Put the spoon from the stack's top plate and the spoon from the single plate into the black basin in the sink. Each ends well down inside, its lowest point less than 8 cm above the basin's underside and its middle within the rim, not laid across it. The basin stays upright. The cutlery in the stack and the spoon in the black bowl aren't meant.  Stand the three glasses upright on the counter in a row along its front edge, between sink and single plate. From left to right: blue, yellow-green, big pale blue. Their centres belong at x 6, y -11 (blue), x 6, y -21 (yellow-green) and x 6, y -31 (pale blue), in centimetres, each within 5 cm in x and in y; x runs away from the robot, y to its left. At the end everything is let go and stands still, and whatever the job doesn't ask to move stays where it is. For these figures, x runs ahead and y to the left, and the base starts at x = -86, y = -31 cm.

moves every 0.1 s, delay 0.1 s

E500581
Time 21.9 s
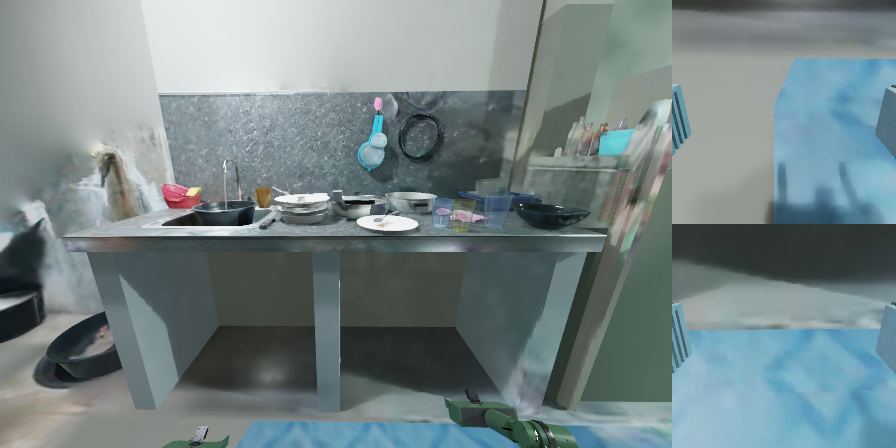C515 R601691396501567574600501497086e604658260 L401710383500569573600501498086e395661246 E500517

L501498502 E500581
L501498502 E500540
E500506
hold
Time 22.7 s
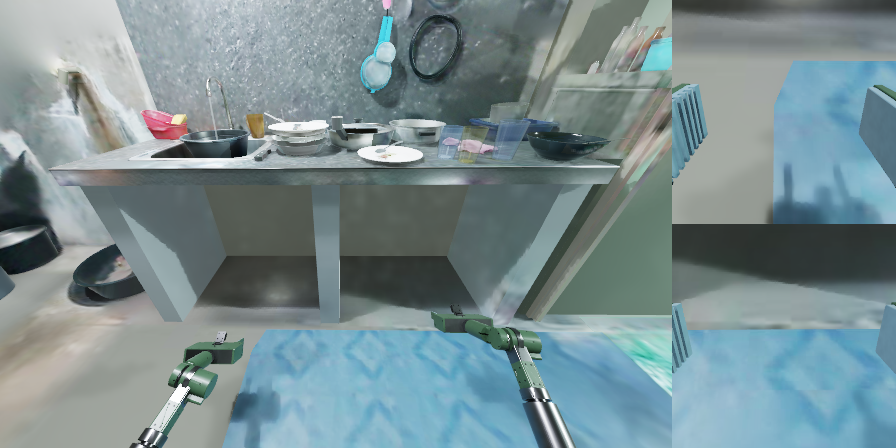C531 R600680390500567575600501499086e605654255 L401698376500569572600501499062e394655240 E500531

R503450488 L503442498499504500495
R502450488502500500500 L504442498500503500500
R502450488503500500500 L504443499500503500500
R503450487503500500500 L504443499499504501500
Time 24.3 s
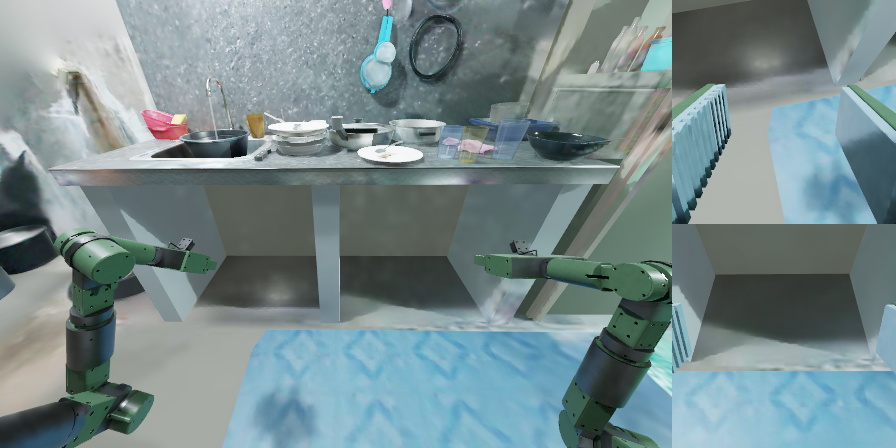C531 R604595368501556583600501499086e614635293 L407601372514573567597502478049e381626303 E500531

R502447488503500500500 L504440499499503500500e483442540
R502447488503500500500 L502440498500504501500
R503447488503500500500e541442533 L504439498500504500500
R503447488503500500500e581428515 L504440498500503500500e481435524
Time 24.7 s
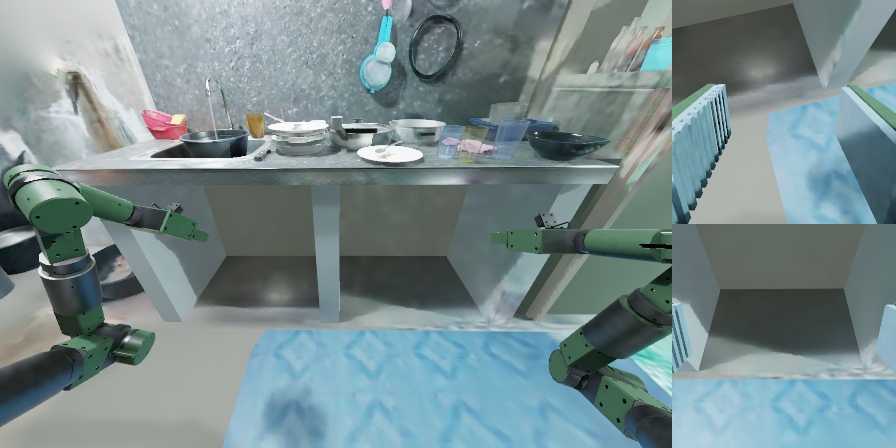C531 R604574363500553585600502499086e619616310 L409577371517574565596501473049e378603319 E500531

R506447488503500498500 L504439498500504500500e473432517
R508449488505499498500 L502440498500504501500
R504469493502500499500 L501464499
R502469493503499501500 L502464498499502500500e481457497
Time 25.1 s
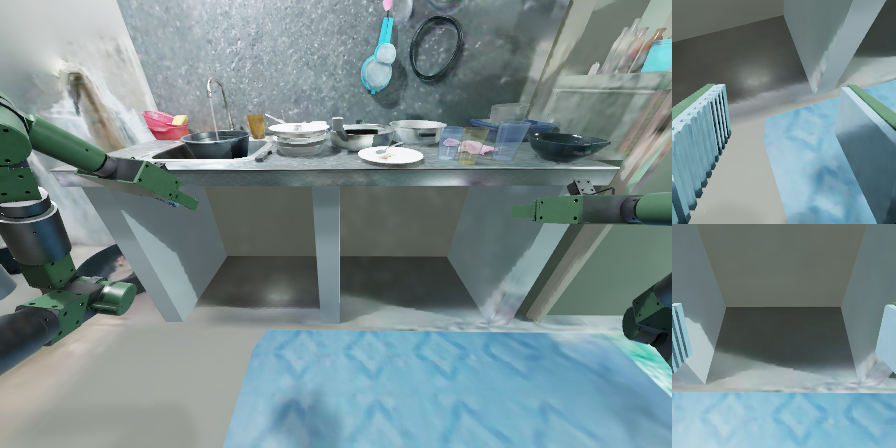C531 R606555359500548587600501499086e642591314 L411555371521574564595501469049e372579326 E500531

R501477494500500500500 L502475498e473464491
R502470493502499500500 L500463499500501500500
R501476494500501499500 L501475499
R502469493503500501500 L502463498500502500500e481455494
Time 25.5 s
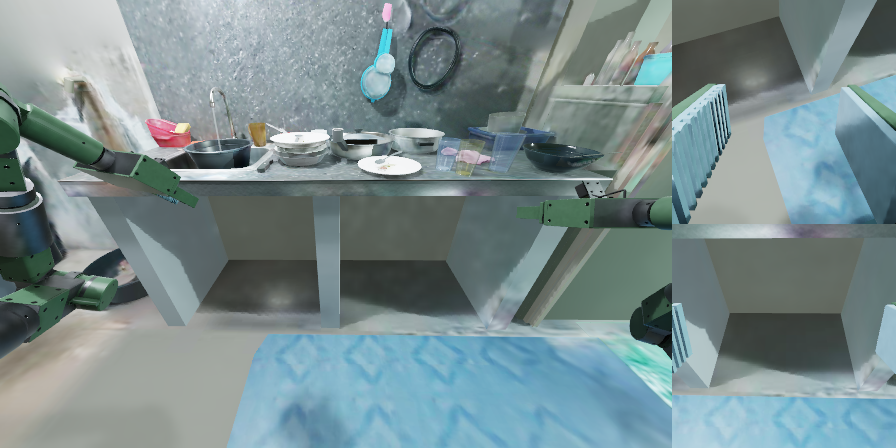C532 R606558356499547588600502500086e644594313 L411556370522575562594500466049e365578325 E500531

R501476494500501499500 L501474499e473462489
R502470493502499500500 L500462499500502501500
R500476494499501499500 L501475499
R502469493503499501500 L502463498500502500500e485456494
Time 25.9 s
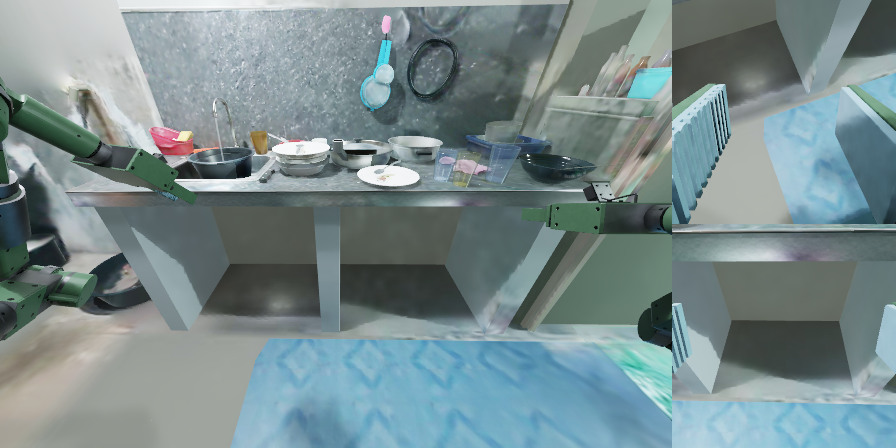C531 R606551351499545590600502500086e645588310 L411548368523576561593500464049e358566321 E500531

R500475494499501499500 L502475499e479463490
R502470494502499500500 L500462499501501500500
R501476494500500499500 L501475499
R500488496497503499500 L501487499
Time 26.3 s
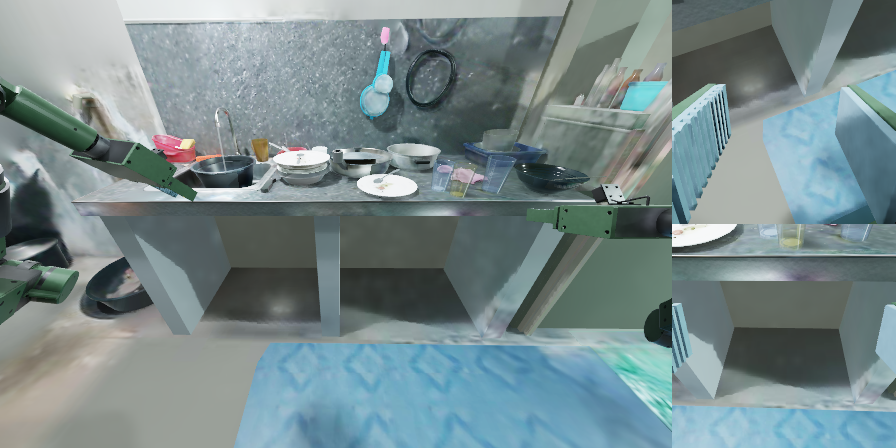C531 R613556353498542591600502502086e654593313 L419552372525576560592500462049e361568323 E500531

R501477494501500499500 L502475499499501500500e492468496
R501476495500501499500 L501474499e490467495
R502469494502500501500 L501462498500502500500
R500476494500501499500 L501475499
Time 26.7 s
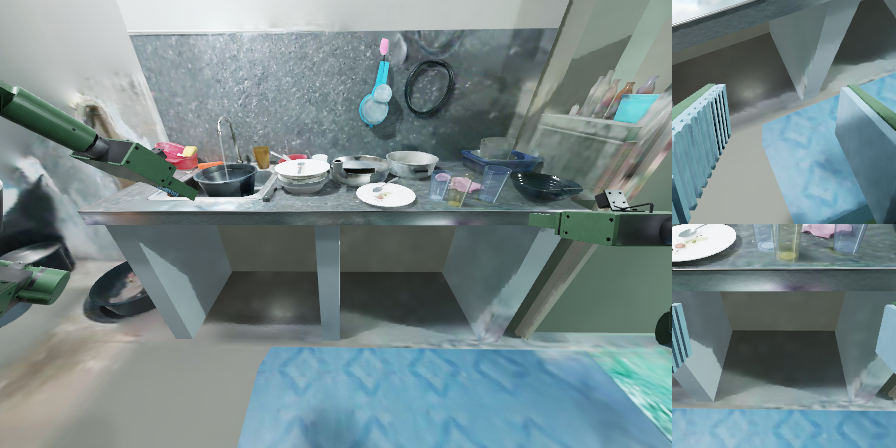C531 R611557351499542591600501500086e654592312 L417551372526576559592500460049e355566322 E500531

R502470492502499500500 L502463499500502500500
R501475493499501499500 L502475499
R500488497 L501487500
R499497499
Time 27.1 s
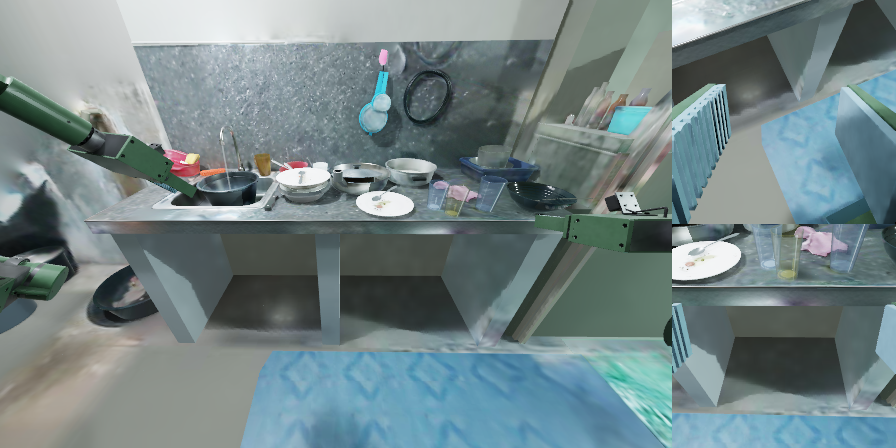C531 R604555345500541591600501500086e648590306 L410548368527576558591500458049e348563320 E500531

Re498502501
Re497505502
hold
hold
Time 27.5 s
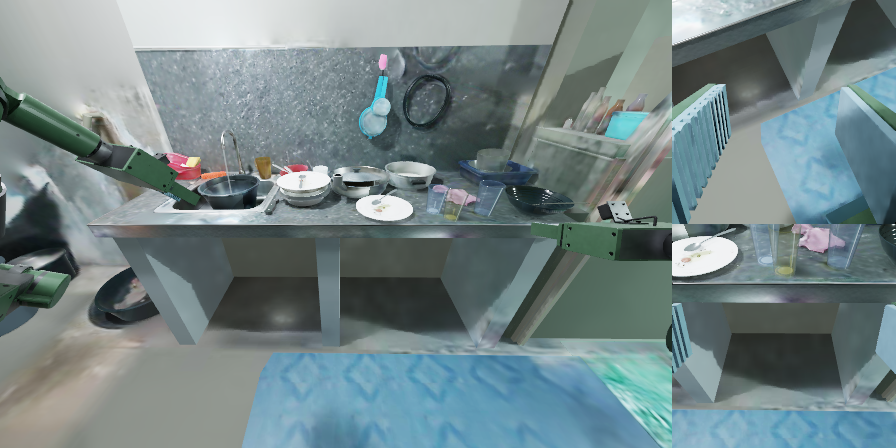C531 R608563346501542591600500499086e653596307 L415557369527577558591500458049e352571320 E500531

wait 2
B505501500
B510502499
B514503499
B518504498
B519505498
